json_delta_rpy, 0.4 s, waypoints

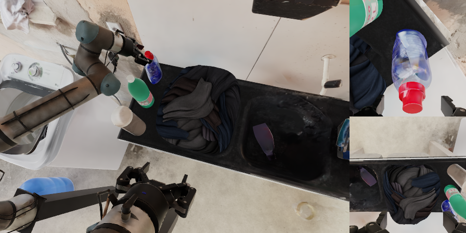R 373 -370 524, 46 0 -89, 2 100 1, 88. L 852 -73 241, 39 -37 -84, 71 70 2, 88. Camera 389 -446 960, 26 20 -94, 28 -95 -13

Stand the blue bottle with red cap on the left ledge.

{"left": {"position": {"x": 4.6, "y": -4.7, "z": -12.5}, "rotation": {"roll": -0.1, "pitch": 0.0, "yaw": 0.1}}}
